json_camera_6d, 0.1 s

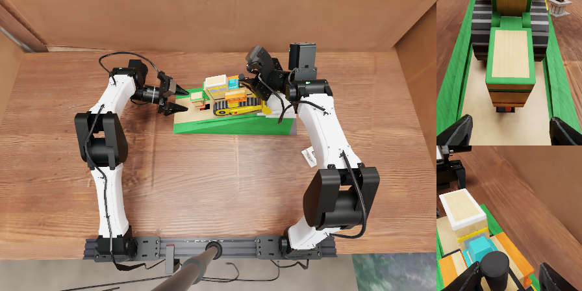R 83 -204 725, -68 -32 66, 52 -84 13, 39. L -115 -155 858, 94 14 30, -3 94 -35, 56. Camera 850, 0 -33 -95
{"right": {"position": [0.083, -0.204, 0.725], "rotation": [-0.512, -0.435, -0.741, 0.523, -0.842, 0.133], "gripper": 0.039}, "left": {"position": [-0.115, -0.155, 0.858], "rotation": [0.331, -0.324, -0.886, -0.029, 0.935, -0.353], "gripper": 0.056}}

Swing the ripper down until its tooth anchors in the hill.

{"right": {"position": [0.080, -0.205, 0.712], "rotation": [-0.513, -0.407, -0.756, 0.508, -0.854, 0.114], "gripper": 0.040}, "left": {"position": [-0.119, -0.159, 0.851], "rotation": [0.306, -0.318, -0.897, -0.021, 0.940, -0.340], "gripper": 0.056}}
